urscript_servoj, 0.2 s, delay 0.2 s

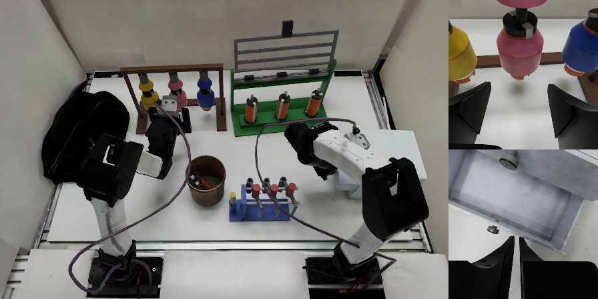R joints 23 93 61 -64 48 95, 274 -300 97, 23 -71 -67, -94 -34 3, 7. L joints -17 112 43 64 -13 -2, 487 193 105, 99 -7 -8, -7 -100 1, 73. Camera -178 14 954, 52 1 -85, 0 -100 -2
servoj([0.4036, 1.6180, 1.0670, -1.1171, 0.8332, 1.6516]) # right
rq_move(235) # right
servoj([-0.3045, 1.9575, 0.7518, 1.1151, -0.2313, -0.0349]) # left
rq_move(33) # left

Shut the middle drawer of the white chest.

servoj([0.3331, 1.6280, 1.0237, -1.0771, 0.9897, 1.7049]) # right
rq_move(239) # right
rq_move(32) # left
